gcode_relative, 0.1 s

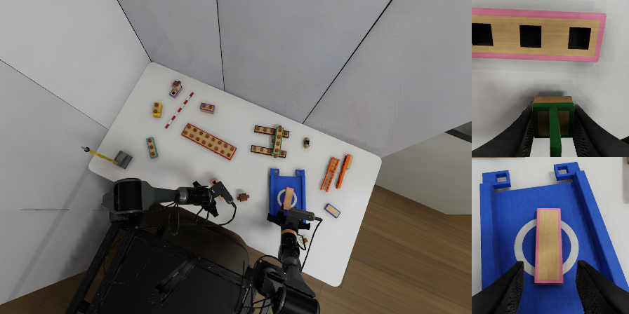R 269 -276 73, 69 13 -72, 20 -98 1, 44. L 164 45 22, -1 2 -100, -52 -85 -1, 30. Camera 153 -96 1151, 20 10 -97, 42 -91 0

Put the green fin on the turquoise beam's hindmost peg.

T1 G91 G1 X0.0 Y0.0 Z0.0 A0.0 B0.0 C0.0 S45.1
T2 G91 G1 X11.7 Y8.9 Z12.2 A0.0 B0.0 C2.8 S0.0
